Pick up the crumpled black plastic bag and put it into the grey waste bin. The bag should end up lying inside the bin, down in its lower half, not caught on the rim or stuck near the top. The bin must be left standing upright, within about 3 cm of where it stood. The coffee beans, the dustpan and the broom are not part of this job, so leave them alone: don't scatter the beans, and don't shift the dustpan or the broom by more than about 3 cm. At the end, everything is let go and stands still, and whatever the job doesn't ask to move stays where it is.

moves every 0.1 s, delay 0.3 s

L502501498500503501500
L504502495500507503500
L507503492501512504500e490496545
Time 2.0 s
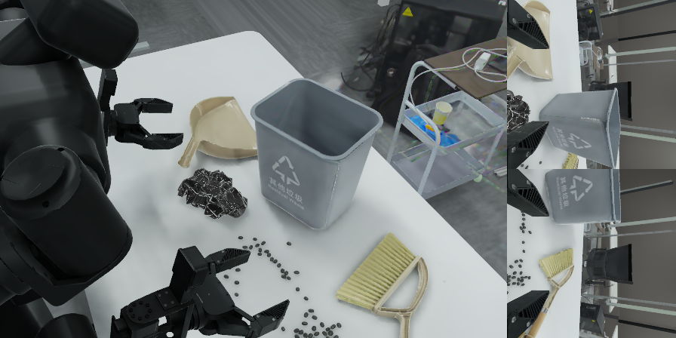C544 R510678367581525553555501417108e391625293 L462677470592525530531501405108e331627420

L508503490501516505500e490496555
L508506488501517507500
L508505489501516508500
L510504489502516508500
L511503490503516508500
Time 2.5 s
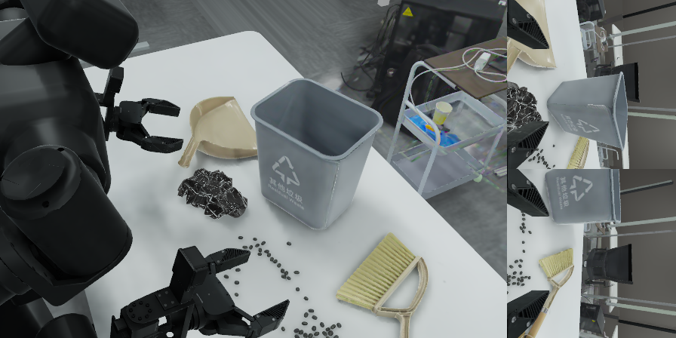C544 R510678367581525553555501417108e391625293 L465680466594532513513502401108e329626435

L511504490503515508500
L511504489503514509500
L511505488503514510500
L512504489504514509500
L512504489505514510500e529509554
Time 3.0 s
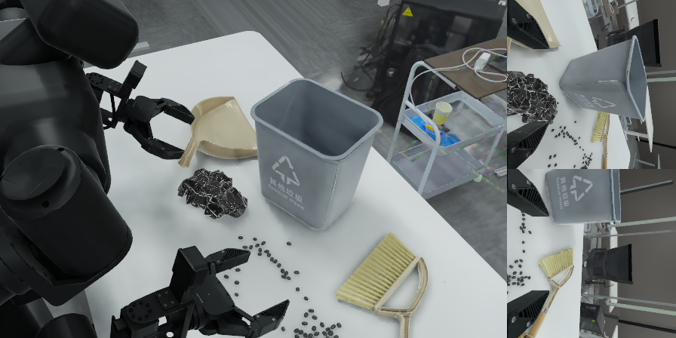C544 R510678367581525553555501417108e391625293 L468684459587547488485504401108e332629454

L512505488505513511500e537508557
L513505489505512511500
L513505489506512511500
L513505490507511511500
L514506491507510511500
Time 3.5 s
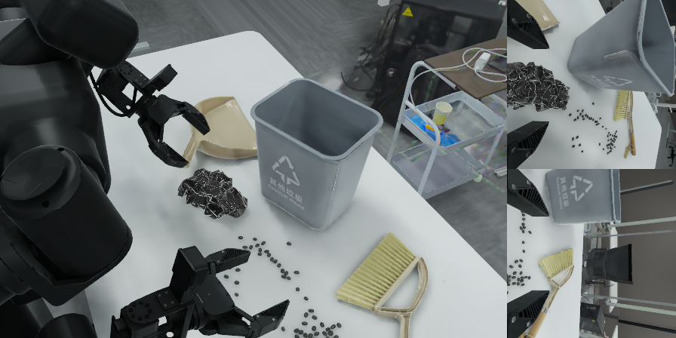C544 R510678367581525553555501417108e391625293 L472689453570566473461503408108e347634478

L515505491507510511500e574519527
L515504491507509511500e575520516
L513500495505506506500
L512500494504505504500
L507505494505504507500
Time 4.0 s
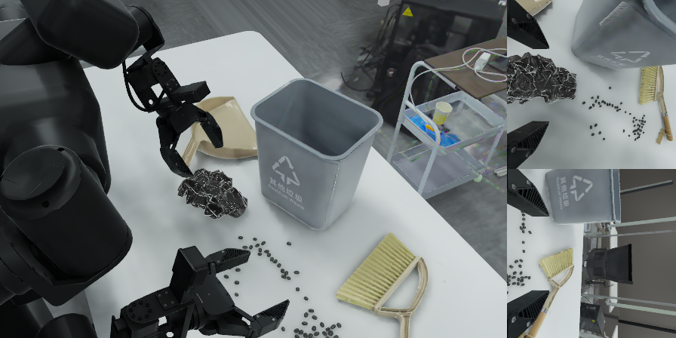C544 R510678367581525553555501417108e391625293 L475695447547583470445501417108e377642496

L508503495504504506500e543481517
L508502501504503505500
L505504500504503506500
L506504496504503506500
L506504497504503505500
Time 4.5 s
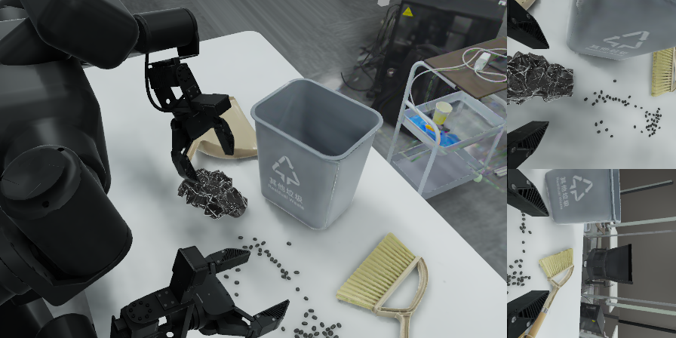C544 R510678367581525553555501417108e391625293 L479696444534590473438501421108e400642501

L504503498503502504500
L502501500
Le501493504
Le499494504
hold
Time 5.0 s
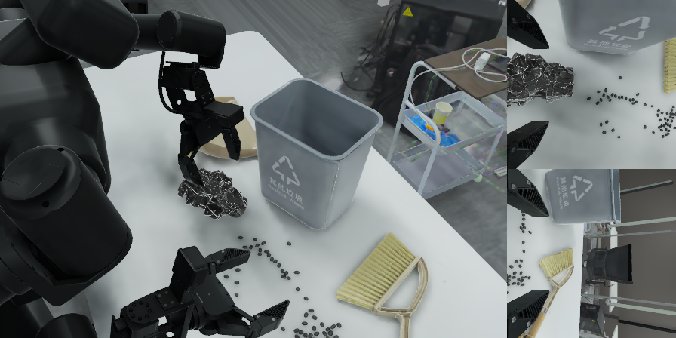C544 R510678367581525553555501417108e391625293 L481698442526594477435499424108e413637502

hold
hold
hold
L501509499500501499500
L503518500500502500500
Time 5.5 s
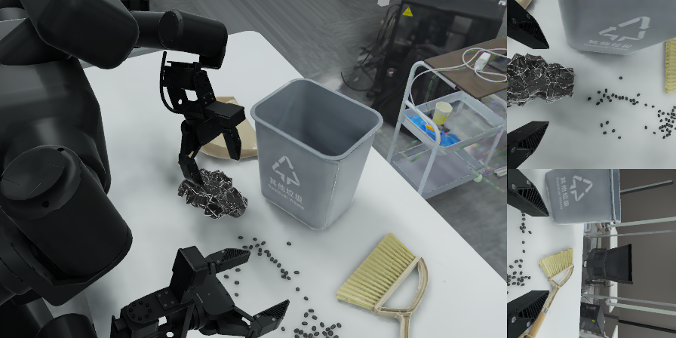C544 R510678367581525553555501417108e391625293 L481698442525594478435499424108e414635503

L500528498
L500531497499502500500e495494504
L496530496e497490506
L497517502
L498513502
L500514502
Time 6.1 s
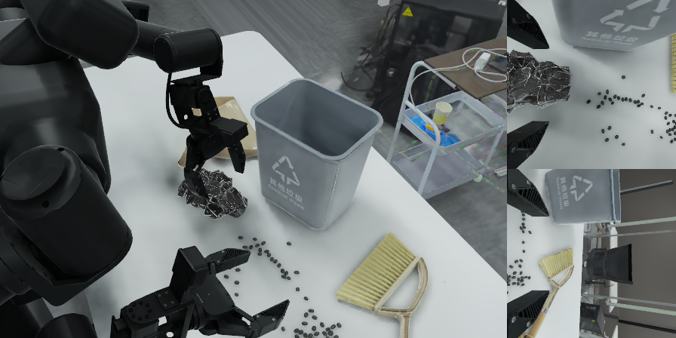C544 R510678367581525553555501417108e391625293 L483709442526594476433500426108e412636503

L498515501
L497513501e503495502
L498511501e504494503
L499509503
L499508502
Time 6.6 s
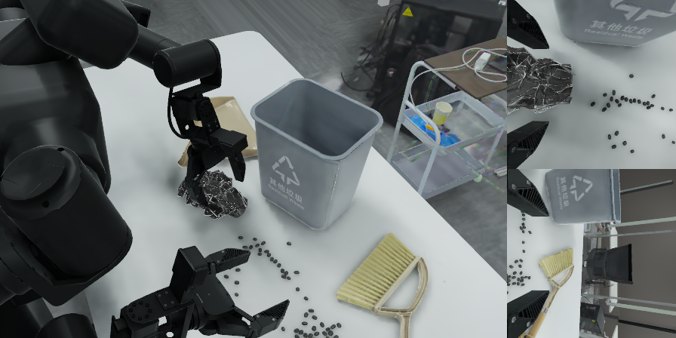C544 R510678367581525553555501417108e391625293 L483716442526594476433500426108e411636503

L499508501
L498509500
L498507500
L499503499500501501494
L500501499500501501494
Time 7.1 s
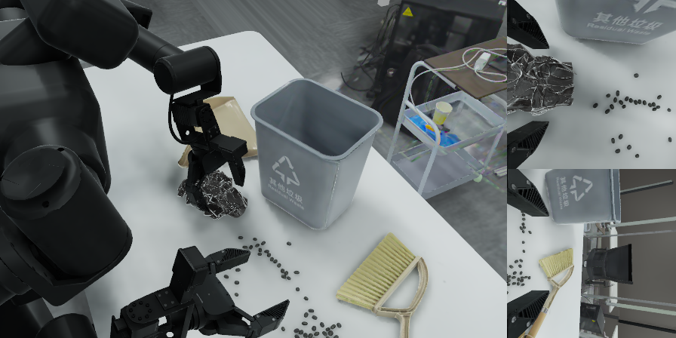C544 R510678367581525553555501417108e391625293 L483720442526594477433500426108e411635504

L500500500500500500494
L500501501500500500488
L500501501500500500488
L499501501500500500488
L500500501500499500488
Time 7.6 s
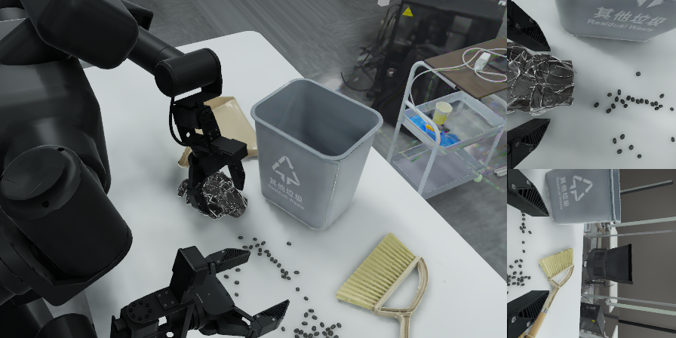C544 R510678367581525553555501417108e391625293 L483721442525594476432500427103e412635504

L500500501500500500488
L500500500500500500488
L500500500500500500488
L500500500500500500488
L500500500500500500494
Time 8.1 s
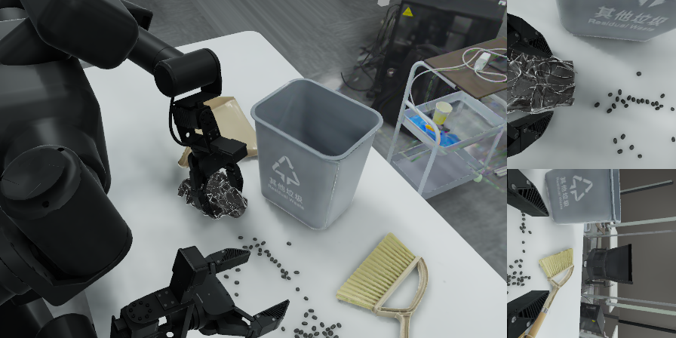C544 R510678367581525553555501417108e391625293 L482721442525594476432499427085e412635504

L500500500500500500494
L500500500500500500494
L500500500500500500504
hold
hold
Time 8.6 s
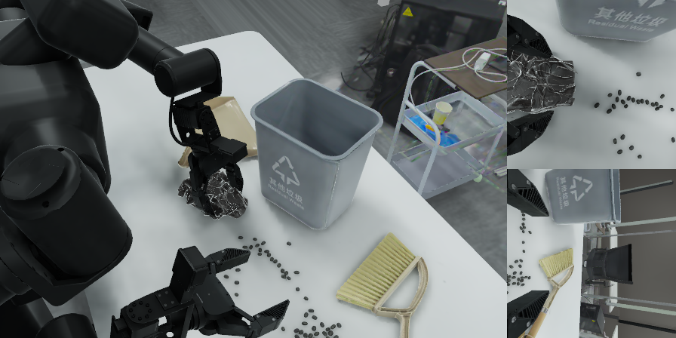C544 R510678367581525553555501417108e391625293 L482721442525594476432500427084e412635504

L499489500
L498478500
L501460500
L501449500
L504443501
L503443502e512471509
L504443501501499498500e512463510
L503444503
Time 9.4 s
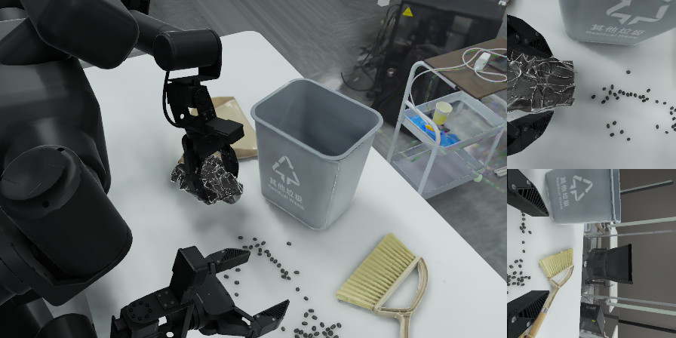C544 R510678367581525553555501417108e391625293 L480705441523594476432498426084e413630506

L503445503
L502446504
L504446504501499498500
L507445504e505452502
L517448504501498499500e511452498
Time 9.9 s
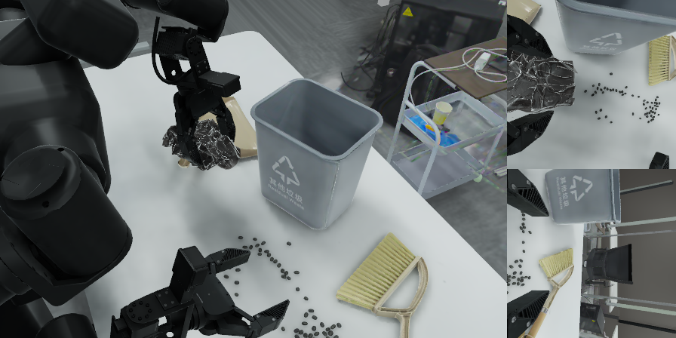C544 R510678367581525553555501417108e391625293 L478677441524594476433498426084e419613509

L526450505
L532465504
L535478504501499499500
L533485503
L535490502500499499500e520488489
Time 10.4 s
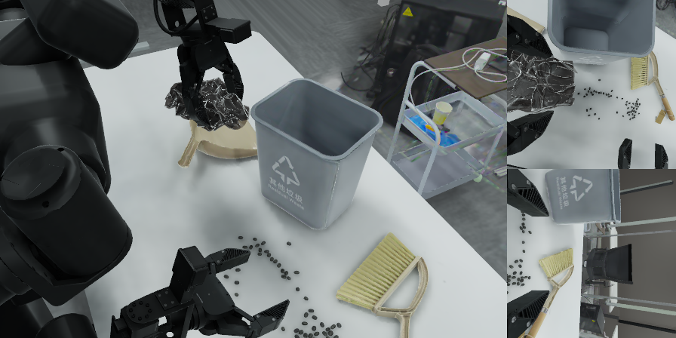C544 R510678367581525553555501417108e391625293 L485652442524594477434499425084e424594509

L537496502e520491489
L535499503
L534502502
L535504500499499500500
L535504500
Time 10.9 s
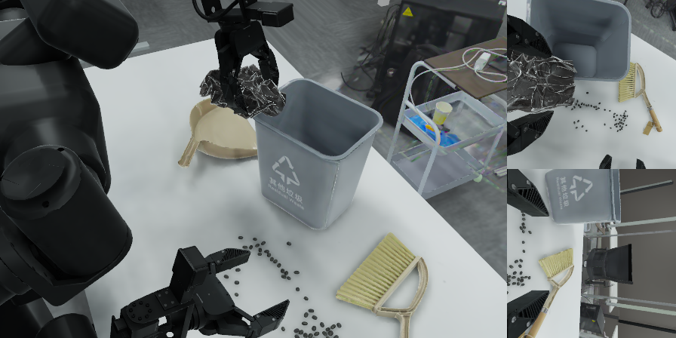C544 R510678367581525553555501417108e391625293 L503647444526594478435500424084e436589503

L534505501
L534505501
L531505500
L519504498e507487491
L515504499e504483493
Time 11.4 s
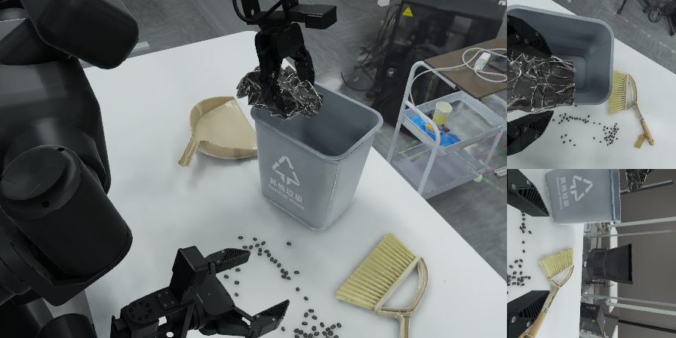C544 R510678367581525553555501417108e391625293 L521650446526594478436500423084e446590496

L517502504501499500500
L517502503
L513502501
L511501501e503484493
L509501500e501482493
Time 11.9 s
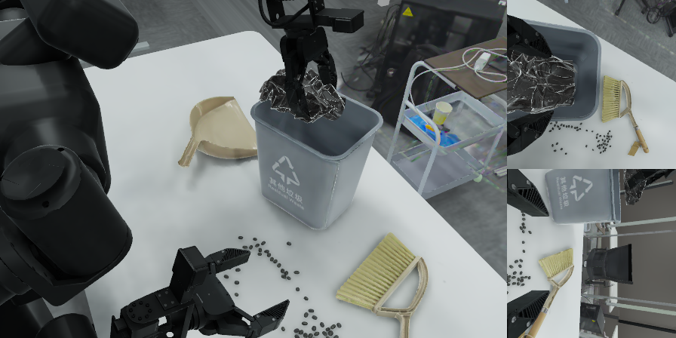C544 R510678367581525553555501417108e391625293 L531651446526594478436499423084e451586492

L508500504
L507501501
L508501500
L507500500e503490493
L504500500e501490495
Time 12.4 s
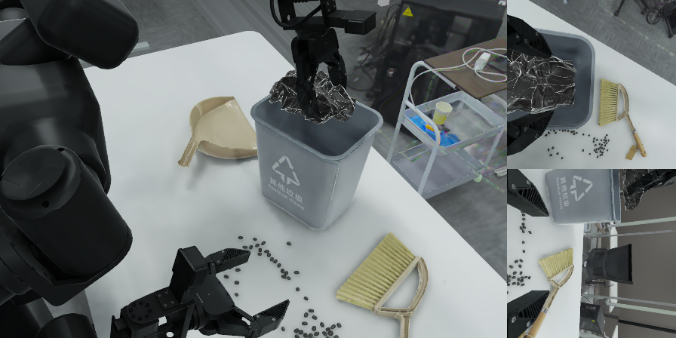C544 R510678367581525553555501417108e391625293 L537652446526594478436499423084e452581488

L501499502
hold
hold
hold
L501510499
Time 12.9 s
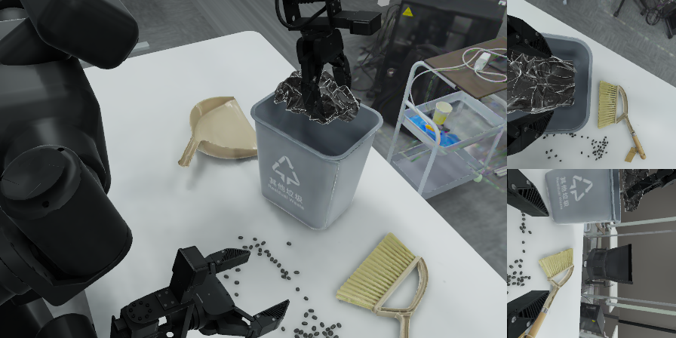C544 R510678367581525553555501417108e391625293 L539653446526594478436499423084e453579487

L501520499
L498533500
L498537501
L498536501
L498536500500501501500
L498537500
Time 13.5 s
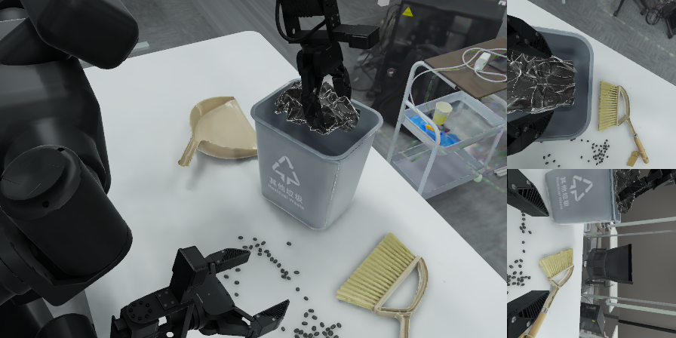C544 R510678367581525553555501417108e391625293 L539659446527594478436500423084e454583487

L497536501500501501500
L498536501
L498537500
L498536501500501501500
L498536500
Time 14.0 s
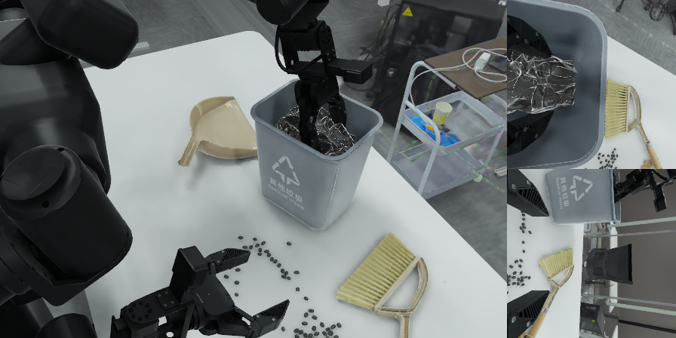C544 R510678367581525553555501417108e391625293 L539678446526594478435500424084e455593488

L498537499e501527499
L497536499e500527499
L498535497
L500534498
L498533499
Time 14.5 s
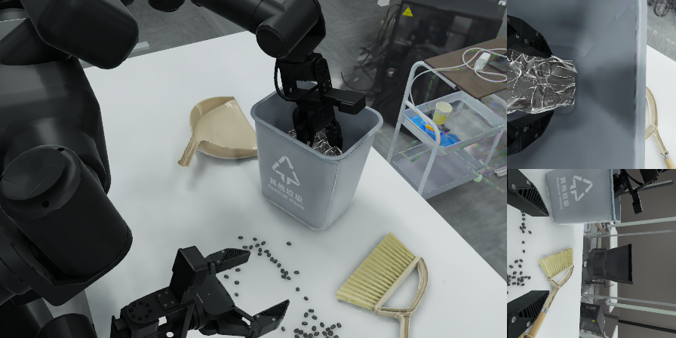C544 R510678367581525553555501417108e391625293 L539694447526594478434501425084e456602488

L497522499
L498517499
L500517500
L498518500
L498515499
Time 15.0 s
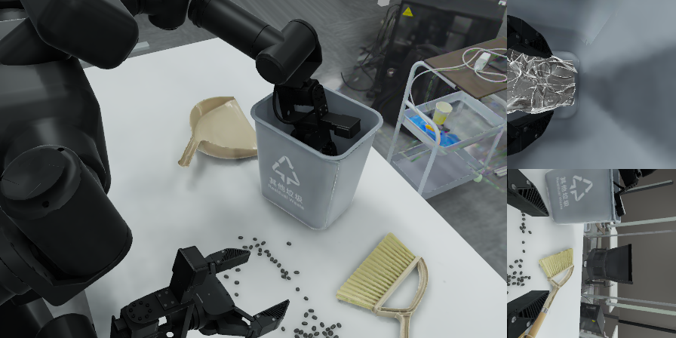C544 R510678367581525553555501417108e391625293 L539709447525594477434499425084e456611486

L499512499
L499510499
L499509500e498510499
L499509499e498510499
L499508497
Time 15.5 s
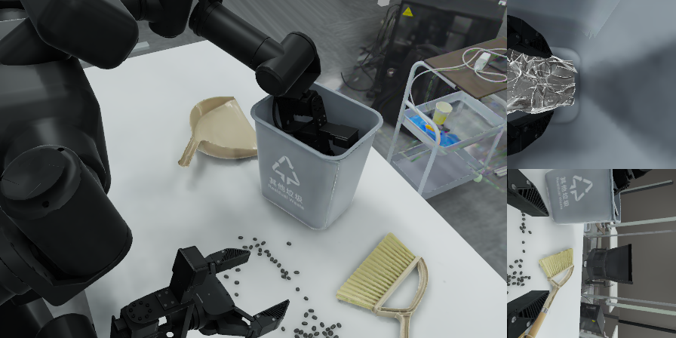C544 R510678367581525553555501417108e391625293 L539715447525594477434499425084e457615485

L500506499
L500503499
hold
hold
hold
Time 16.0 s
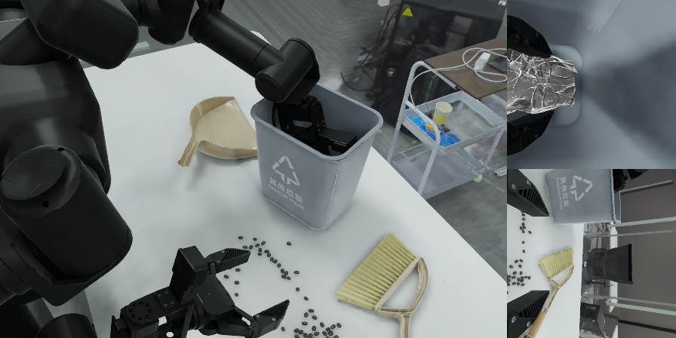C544 R510678367581525553555501417108e391625293 L539719447525594477434499424084e456618484

L500501499500500500514
L500500499500500500512
L500500499500500500509
hold
hold
hold
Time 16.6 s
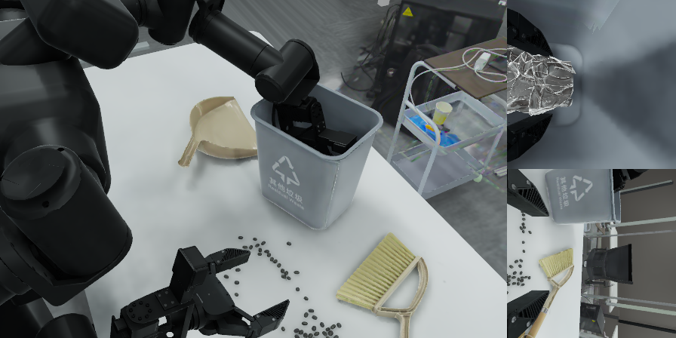C544 R510678367581525553555501417108e391625293 L539720447525594477434499425092e456618484

hold
L500489500
L500477500
L503458501
L503446502
L505440502
L504441502e496477508
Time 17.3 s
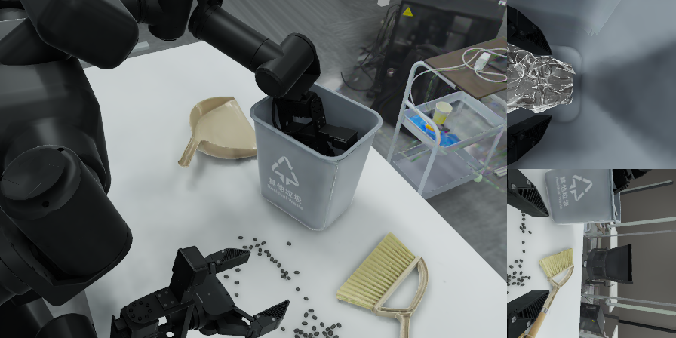C544 R510678367581525553555501417108e391625293 L538714446524594477434499425095e456615485

L503441501e496479506
L503441499
L503440500
L503441501
L502441501500500498509
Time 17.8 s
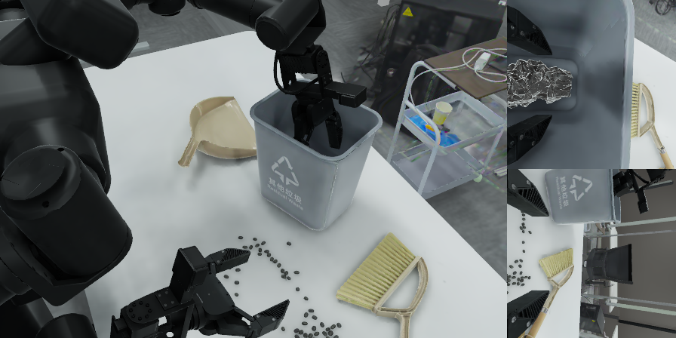C544 R510678367581525553555501417108e391625293 L538687446524594478434499425095e455603489

L502441500500500498509
L492444495500500499511
L483447490500500499508
L482461489e489472502
L484473491e489474502
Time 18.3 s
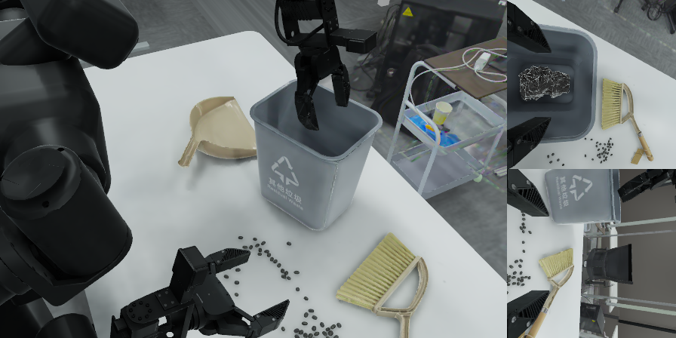C544 R510678367581525553555501417108e391625293 L538661446525594477434499425100e454589489

L491487500
L498495502
L499500502
hold
hold
